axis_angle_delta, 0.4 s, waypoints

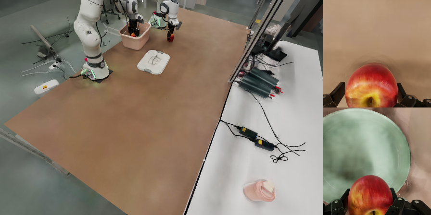R -26 5 63, 12 -21 -97, 97 -19 16, 68. L 242 287 25, -2 1 -100, 14 -99 -1, 88. Camera 856 -1156 868, -24 55 -80, 88 47 6

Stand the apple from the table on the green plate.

right position: 0.2 -1.0 -1.5; rotation: -0.59 -0.72 -0.37 1.5; gripper: 2.8
left position: 0.4 -0.3 0.0; rotation: -0.38 -0.92 -0.08 1.3; gripper: 4.8
